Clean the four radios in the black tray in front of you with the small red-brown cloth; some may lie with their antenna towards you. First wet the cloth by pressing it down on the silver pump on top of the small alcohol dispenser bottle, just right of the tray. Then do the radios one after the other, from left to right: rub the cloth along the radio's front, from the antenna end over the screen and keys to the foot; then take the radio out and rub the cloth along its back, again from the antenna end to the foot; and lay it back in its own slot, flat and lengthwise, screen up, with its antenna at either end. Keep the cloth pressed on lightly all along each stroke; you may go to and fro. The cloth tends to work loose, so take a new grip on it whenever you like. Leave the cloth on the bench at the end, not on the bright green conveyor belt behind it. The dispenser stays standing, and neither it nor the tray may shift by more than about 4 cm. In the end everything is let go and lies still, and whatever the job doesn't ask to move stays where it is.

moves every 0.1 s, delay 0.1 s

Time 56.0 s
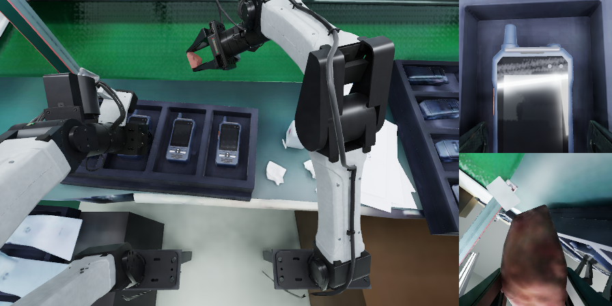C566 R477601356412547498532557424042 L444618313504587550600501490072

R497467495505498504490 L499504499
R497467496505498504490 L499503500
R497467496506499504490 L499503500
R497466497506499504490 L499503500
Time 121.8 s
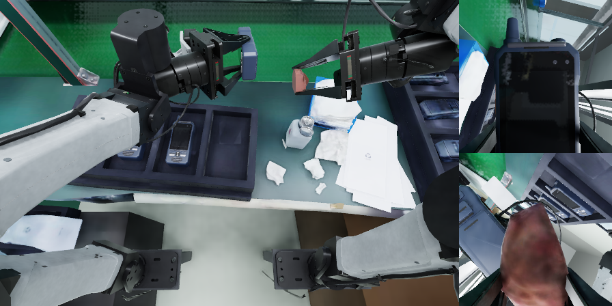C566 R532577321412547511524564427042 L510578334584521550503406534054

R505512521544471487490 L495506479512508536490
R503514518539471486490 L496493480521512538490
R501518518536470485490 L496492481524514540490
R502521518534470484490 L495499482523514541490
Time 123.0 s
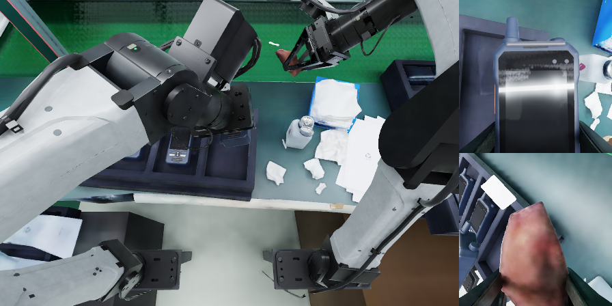C566 R534587338439579504566548558042 L505592306526587541596474496054

R509521519525460479490 L485541498509503531490
R510521518523460479490 L483547499506501523490
R509521518521460479490 L485548501504499516490
R509521519520459479490 L488547500502500513490
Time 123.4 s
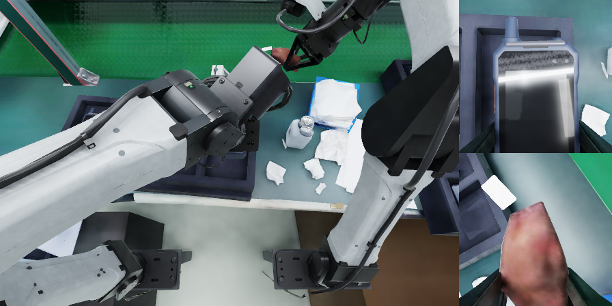C566 R535590344454589507543516589042 L505602306511587547599492491054

R510529519516458480490 L489535498500500511490
R510538520512458481490 L489523497499500510490
R509550516503466485490 L491508498500500508490
R508557512496473489490 L491501498501500508490
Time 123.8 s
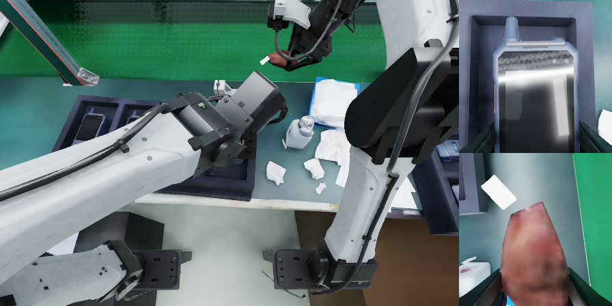C566 R536597350468595505507497600042 L504608306509588547599495491054

R506560507495483493490 L492501499501500508490
R505561503496490496490 L493501500502500507490
R504543497496494498490 L495500502502500506490
R503522492495496499490 L496500501502500506490
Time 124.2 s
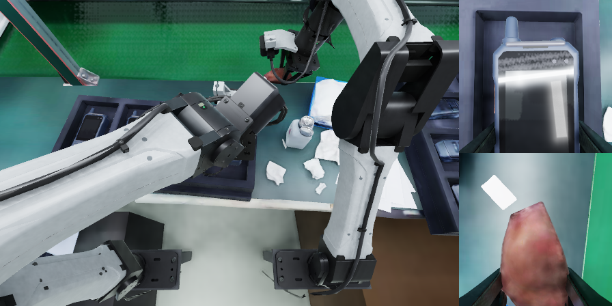C566 R537615353473596498494500600042 L503609305507589546600497492054

R502507496498498500490 L496500501502501506490
R501505497 L496500502502500506490
R501506497 L496500502502500506490
R501505497 L496500501502500506490
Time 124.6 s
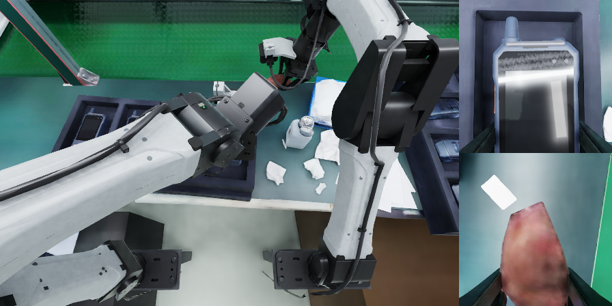C566 R537616352473596498493500600042 L503609305507589546600497492054

R501505497 L496500502502500506490
R501505497 L496500502502500506490
R502505497 L496499502502500505490
R502505497 L496500502502500505490
R501505497 L496500502502500506490
R501505497 L496500502502500506490
R502505497 L496500502502500505490
R501505497 L496500502502500506490
R501505497 L496500502502500506490
R501505497 L496499502502500505490
R502505497 L496500502502500505490
R501505497 L496500502502500505490
R501505497 L496500502502500506490
R501505497 L496500502502500506490
R501505497 L496500502502500505490
R502505497 L496499502502500505490
R501505497 L496500502502500506490
R501504497 L496500502502500505490
R501504498 L496500502502500505490
R501504498 L496500502502500506490
R502520497 L495508501502500506490
R502536495 L494517501502500505490
R502543491497499500490 L492526500502500506490
R502538491 L486535495500500508490
R502525494 L485535494499500509490
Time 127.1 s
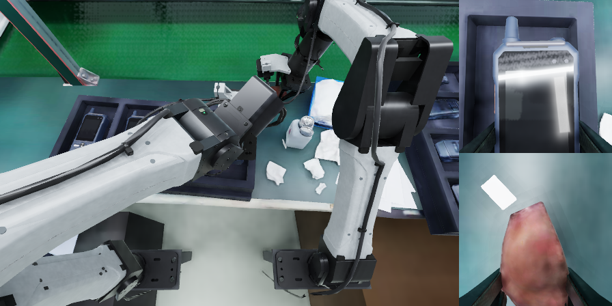C566 R537630352473596497493501600042 L504612306509587548599494491054

R502519495 L485533495499500509490
R502511496 L486527496499500509490
R502508497 L486523496499500509490
R502505497 L488518497499500508490
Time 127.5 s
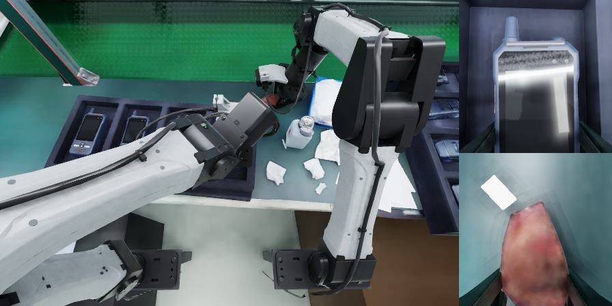C566 R537635351473596497492501600042 L503618305509587548599495491054

R502504498 L488516497500500508490
R502504497499499500526 L488515497500500508519
R502503498499499500526 L488514496499500509519
R502503497499499500522 L488513497499500508516
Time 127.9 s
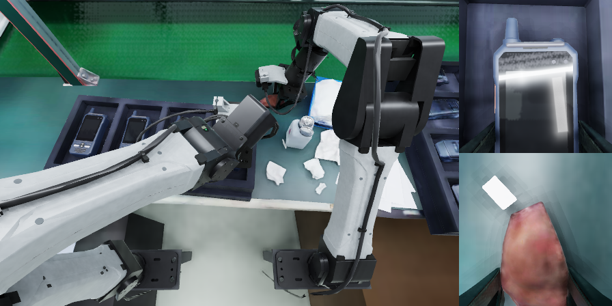C566 R537635351473596497492501600066 L503618305509587548599494491071

R502503497 L488514497499500508500
R502503497 L488514496499500508500
R502503497 L489514496499500508500
R502479498 L489492497499500509500
R502454499 L489470498499500509500
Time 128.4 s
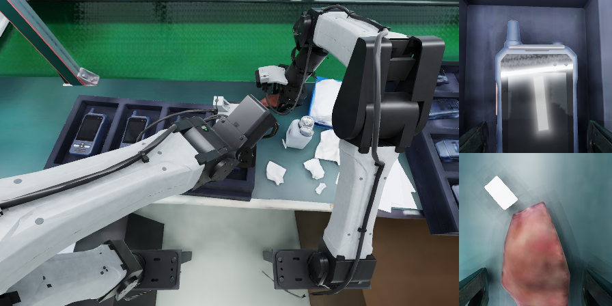C566 R537635350473596495492503600067 L502618304507588547600497491072

R501431507 L492447503501500506500
R501422514506500500500 L496434507505500502500
R501425510510501500500 L485435501505500502500
R502435504512502500500 L473441495503500503500
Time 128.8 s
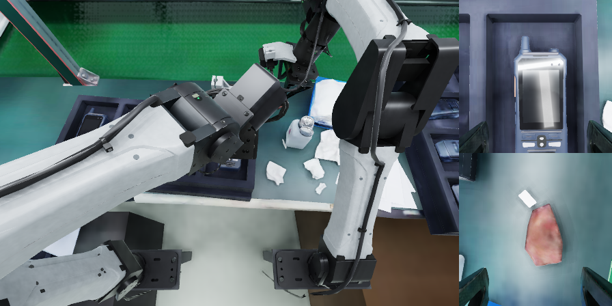C566 R537610351473596497491501600067 L501599303506589546600498490072

R504445491510503501500 L459447489502500504500
R505438485512504501500 L453451485503500503500
R507434478513505501500 L450460483502501503500
R508441471510505502500 L450467484501502503500
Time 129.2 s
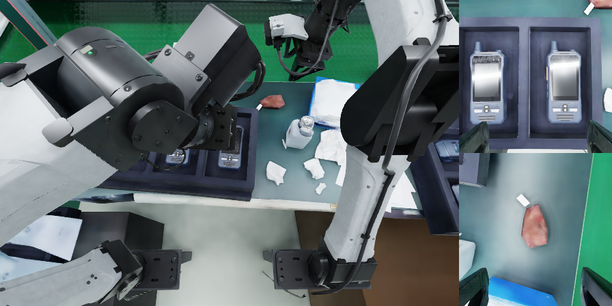C566 R537592347473596509492488599067 L487581298505588548600498493072

R507465479505505502500 L453483490500503504500
R505486489501504501500 L456497494499504504500
R503501496497503501500 L459509495497504505500
R502504497496503501500 L460520494495505506500
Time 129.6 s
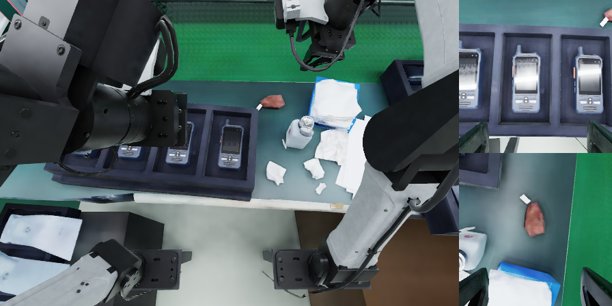C566 R539582342473595516493482598067 L471574297505585552600496496072

R502503498497503501500 L476521494494506506500
R502503499498503501500 L490517495494506505500
R502503499498502501500 L498515496495506504500
R502503498497502501500 L497514497495503504500
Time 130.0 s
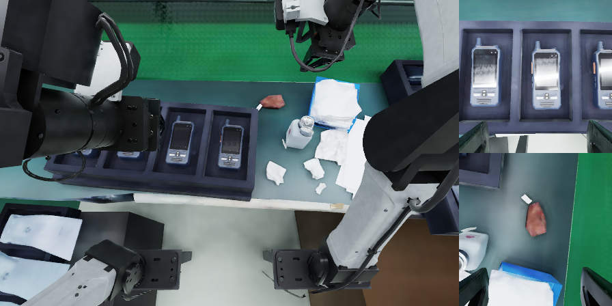C566 R539583342473595515494483598067 L466575296506586551600498492072

R502501499498502501500 L496514497495502504500
R502501500498502501500 L496513497495501504500
R502501500498502501500 L496513497495500504500
R502501500499502501500 L496513497495500504500
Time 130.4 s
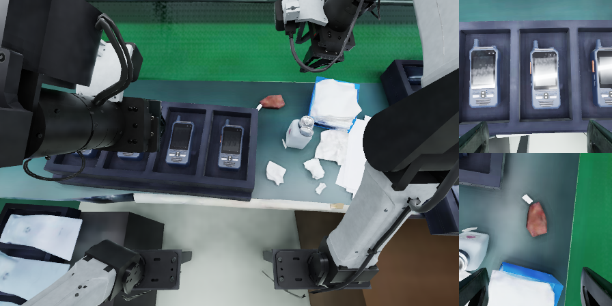C566 R539583341473595515494483598067 L466576296506586551600498491072

R502501501 L496513497495500504500
R502501500498502501500 L496513497495500504500
R502501500498502501500 L496513497495500504500
R502501500498502501500 L496513497495500504500
R502501501 L496512497496500504500
R502501501 L496509498496500503500
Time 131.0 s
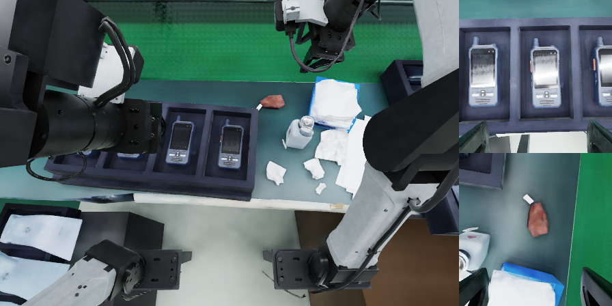C566 R539583341473595514494483598067 L466577296506587549600499490072

R502501502 L497505499498500503500
R502501502 L497504499
R502501502 L497503499
R502501502 L497503499
R502501502 L497503500
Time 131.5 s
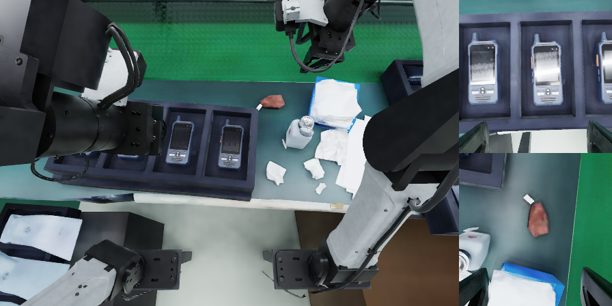C566 R539583341473595514494483598067 L465578296505587548600500490072

R502501503 L497503499
R502502502 L497503499
R502502503 L497503499
R502503502 L497503499
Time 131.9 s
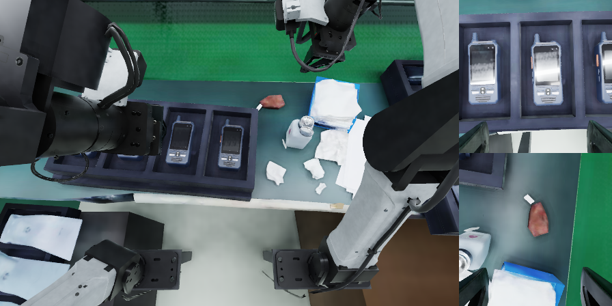C566 R539582341473595514494483598067 L465578296505587548600500490072

R502503502 L497503500
R502503502 L497502500
R502503502 L498501500
R502503502 L499501500
R502503502
R502503502
R502503502
R502503502
R502503502
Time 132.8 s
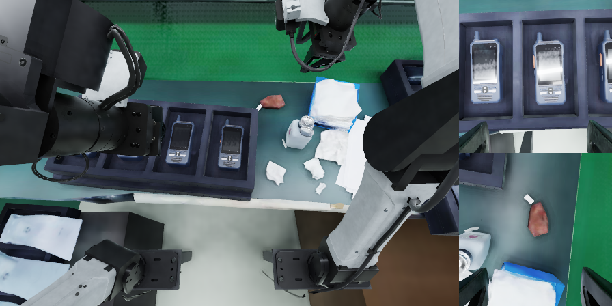C566 R539582341473595514494483598067 L465579296504588548600501490072

R502503502
R502503502
R502503502
R501503502
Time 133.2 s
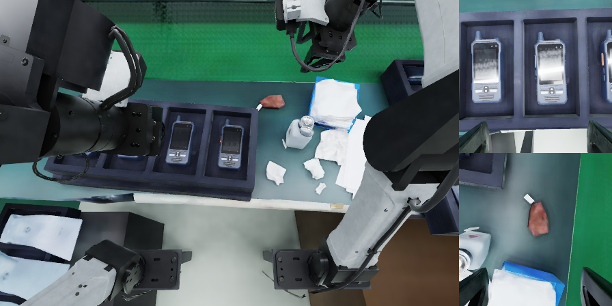C566 R539582341473595515494483598067 L465579296503588548600502491072

R501503502
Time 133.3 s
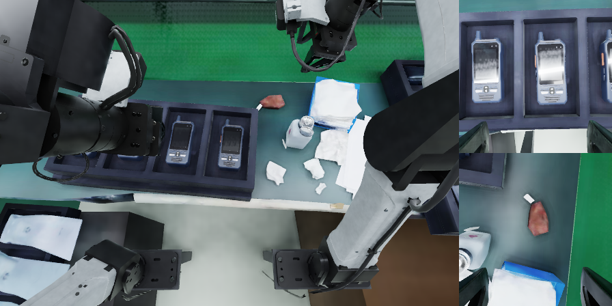C566 R539582341473595515494483598067 L465579296503588548600502491072

done
